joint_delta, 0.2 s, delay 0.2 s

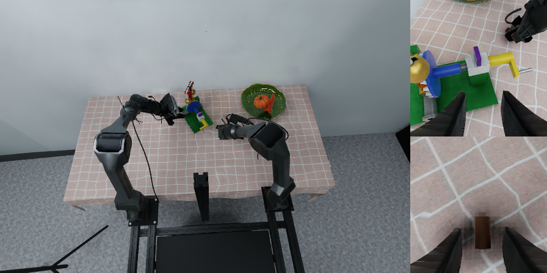R joints 38 112 -55 -53 38 114, 344 -156 16, 43 -26 -86, -52 -86 0, 36. L joints -5 109 -74 -63 60 106, 385 89 163, 16 -75 -64, -98 -21 0, 29. Camera -187 8 1011, 46 -2 -89, -8 -100 -2

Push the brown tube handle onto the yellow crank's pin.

R499500500500499500464 L500500500500500500501
